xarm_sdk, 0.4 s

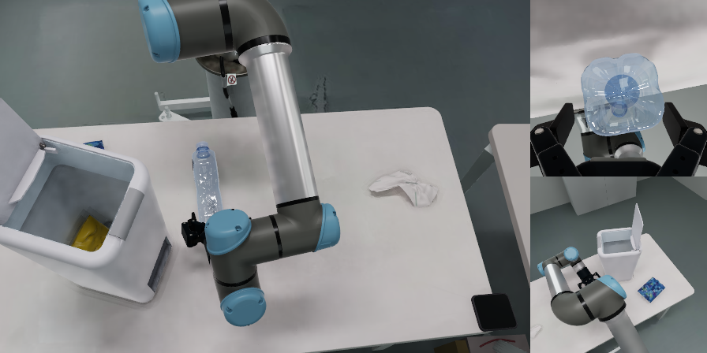R 530 200 39, -61 -55 -57, 54 -82 20, 88. Camera 852 448 994, -43 -17 -89, -40 92 2
arm.set_servo_cartesian([529.5, 199.5, 39.2, 160.6, 52.4, 17.9])
arm.set_gripper_position(845)

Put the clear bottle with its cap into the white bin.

arm.set_servo_cartesian([526.4, 193.9, 27.1, 160.6, 52.5, 17.9])
arm.set_gripper_position(811)
